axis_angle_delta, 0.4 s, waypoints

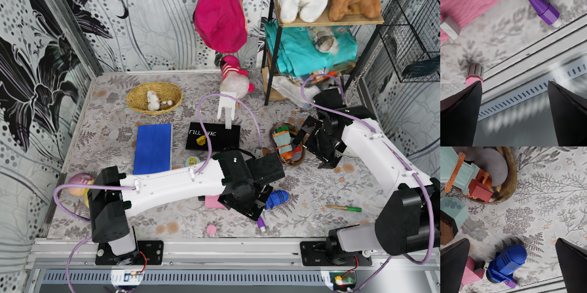R 269 -243 119, 27 -1 -96, -56 -82 -15, 89. L 95 -30 124, 9 -18 -98, -52 -85 11, 67. Camera -117 6 852, 50 3 -86, 1 -100 -3

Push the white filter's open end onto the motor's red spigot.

right position: -7.8 5.2 -3.5; rotation: 0.44 0.53 -0.73 40.4; gripper: 8.9
left position: -3.0 9.0 -3.7; rotation: 0.24 0.25 0.94 33.8; gripper: 9.0
